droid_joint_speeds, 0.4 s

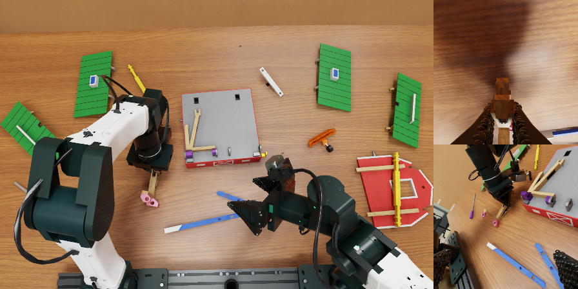R joints 36 46 17 1 -26 26, 185 -30 169, 39 82 -42, 58 -58 -57, 98. L joints -11 114 70 -61 0 0, 279 198 30, -25 5 -97, -19 -98 0, 16. Camera 67 33 789, 35 0 -94, -2 -100 0

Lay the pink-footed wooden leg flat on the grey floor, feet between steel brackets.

[0.11, 0.22, 0.27, -0.20, 0.03, -0.38, 0.64, 0.03, -0.12, 0.13, -0.28, 0.23, 0.07, 1.00]
